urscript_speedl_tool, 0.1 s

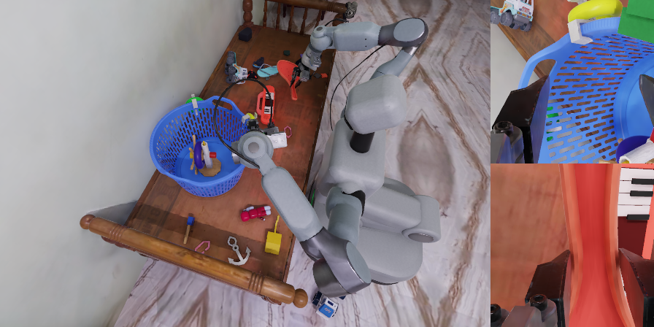R 267 964 1070, -28 96 0, -96 -28 -1, 27. L 33 722 574, 3 66 75, 17 74 -65, 48. Camera 1180, 0 86 51, 100 0 0

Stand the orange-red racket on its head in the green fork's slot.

speedl(in_tool([0.100, 0.088, -0.009, -0.22, -0.04, 0.15]), a=5) # right
rq_move(255) # right
speedl(in_tool([-0.010, -0.018, -0.005, 0.31, -0.07, -0.37]), a=5) # left
rq_move(134) # left
